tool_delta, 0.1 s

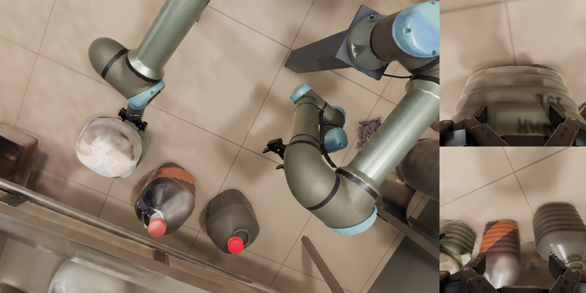R 261 1073 -306, -54 72 -43, 63 0 -78, 88. L -389 1404 -206, -33 81 -49, 83 0 -56, 87. Camera 1531, 4 97 -22, 100 -5 0

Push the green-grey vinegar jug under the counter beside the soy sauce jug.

R500500500500500500501 L486498498500498500499
